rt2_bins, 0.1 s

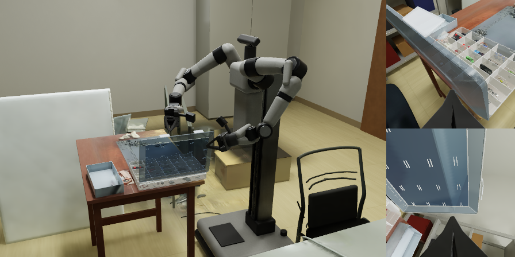R 480 203 251, 37 86 -35, 14 32 94, 0. L 341 323 199, 75 -55 -37, -63 -77 -14, 0. Camera 911 1702 823, -32 -88 -34, -94 34 0

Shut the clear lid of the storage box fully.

0 128 128 128 128 128 128 255 128 125 128 130 129 130 255
